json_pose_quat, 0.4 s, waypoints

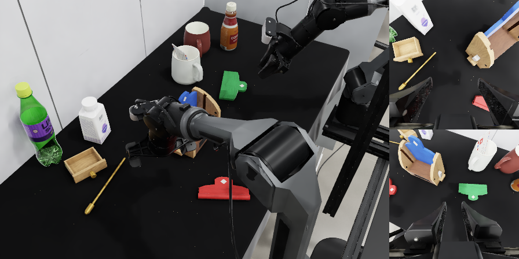R 244 -202 142, 54 22 -81, 38 -92 0, 32. L 352 155 94, 29 -27 -92, -66 -75 1, 99. Camera -2 635 787, 33 -61 -72, -88 -48 0
{"right": {"position": [0.244, -0.202, 0.142], "rotation": [0.059, -0.933, -0.187, -0.303], "gripper": 0.032}, "left": {"position": [0.352, 0.155, 0.094], "rotation": [0.075, 0.917, -0.346, 0.185], "gripper": 0.099}}

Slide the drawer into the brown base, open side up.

{"right": {"position": [0.244, -0.202, 0.143]}, "left": {"position": [0.473, 0.238, 0.068], "rotation": [0.056, 0.943, -0.210, 0.253], "gripper": 0.100}}
